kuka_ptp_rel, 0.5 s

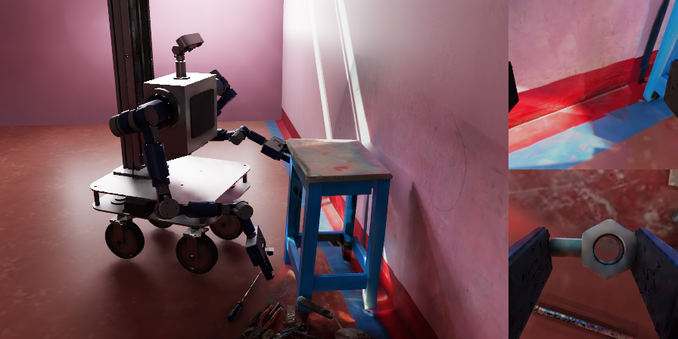R joints -70 74 42 -79 17 61 26, 435 -178 -456, 36 13 -92, 30 -95 -2, 45. L joints -44 -89 108 -144 31 34 -21, 389 393 -188, 92 -1 -39, 0 -100 1, 86. Camera 948 -1737 567, -32 88 -34, 94 34 0

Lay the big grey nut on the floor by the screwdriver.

R: PTP_REL {A1 -2.05, A2 4.90, A3 2.28, A4 15.73, A5 -2.42, A6 -12.85, A7 -4.47}
R: GRIP(0.0)
